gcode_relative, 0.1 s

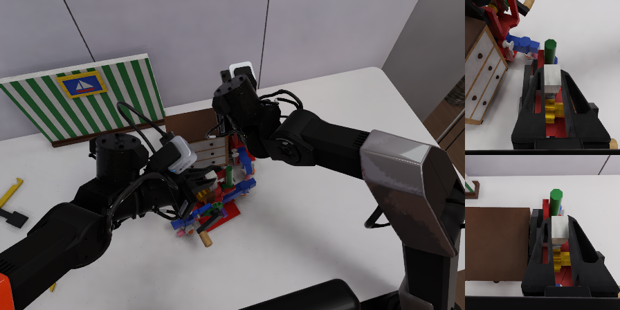R 467 -93 171, 85 -2 -53, -2 -100 1, 14. L 317 1 169, 27 -83 -49, -95 -31 0, 14. Camera 58 25 663, 51 -13 -85, -26 -97 0

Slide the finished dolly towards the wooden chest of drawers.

T1 G91 G1 X-0.4 Y1.8 Z0.6 A0.0 B0.1 C0.1 S0.0
T2 G91 G1 X0.0 Y0.0 Z0.0 A0.0 B0.0 C0.0 S0.0
